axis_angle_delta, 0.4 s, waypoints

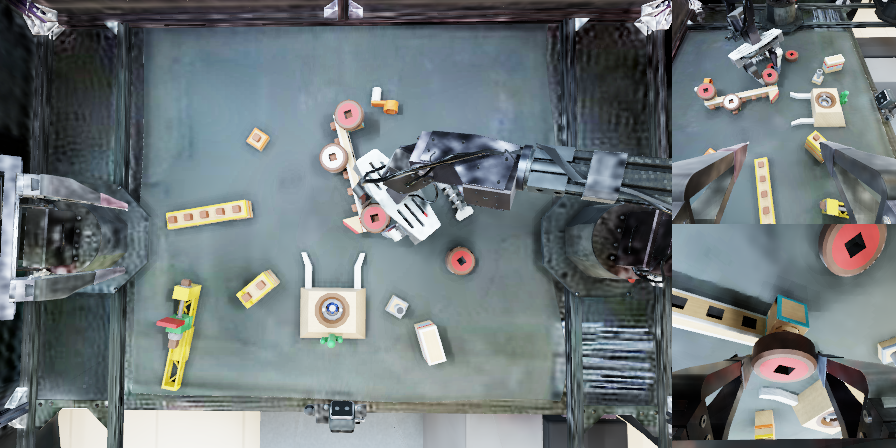R 40 -55 84, -26 19 -95, -78 -62 9, 51. L 0 252 307, -1 -78 -62, -100 2 0, 60. Camera -1 1 700, 4 2 -100, 1 -100 -2

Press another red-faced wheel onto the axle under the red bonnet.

right position: -0.5 -0.6 0.0; rotation: -0.96 0.28 -0.07 1.9; gripper: 1.0
left position: 0.0 0.0 0.0; rotation: 0.87 -0.48 0.12 0.1; gripper: 6.1
